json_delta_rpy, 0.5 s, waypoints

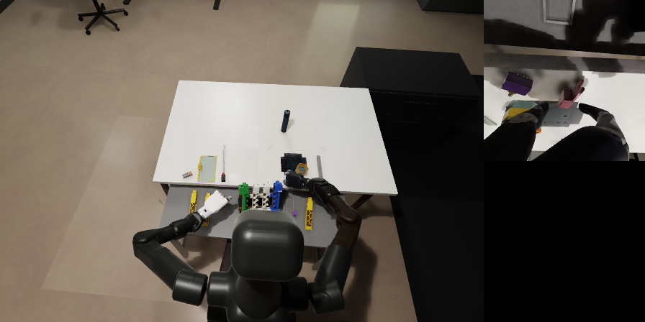R 585 -179 29, 57 2 -82, -6 100 -1, 36, tips -10 82 174, -11 136 187, -17 88 124, -37 96 123, -56 103 119. L 433 140 41, 49 -42 -76, 51 -57 64, 34, tips -10 93 166, -12 152 169, 6 108 114, 22 106 114, 43 109 112. Camera -90 49 1281, 53 3 -85, 6 -100 1

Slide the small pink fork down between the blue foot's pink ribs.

{"right": {"position": {"x": 0.4, "y": -0.3, "z": 0.8}, "rotation": {"roll": -0.3, "pitch": 0.0, "yaw": 0.2}, "grip": 0.33, "thumb": {"thumb_x": 0.0, "thumb_y": -0.1, "thumb_z": 0.0}, "index": {"index_x": 0.0, "index_y": 0.1, "index_z": 0.0}}, "left": {"position": {"x": 22.5, "y": 10.8, "z": -1.6}, "rotation": {"roll": 15.3, "pitch": -16.0, "yaw": -1.8}, "grip": 0.40, "thumb": {"thumb_x": 0.0, "thumb_y": 0.9, "thumb_z": -0.2}, "index": {"index_x": 0.0, "index_y": -0.8, "index_z": -0.1}}}
